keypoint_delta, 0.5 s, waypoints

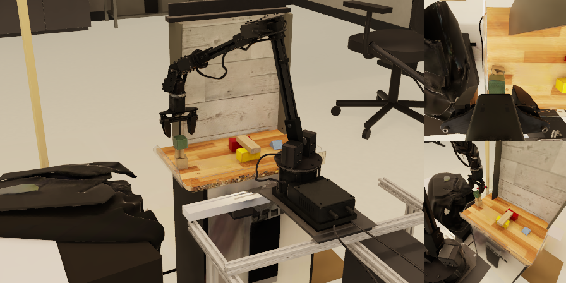R -86 535 1304, -2 100 0, 92 1 40, 52. Camera 639, 0 40 92, 100 0 0

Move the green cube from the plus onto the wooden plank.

R502518502506501500497500497
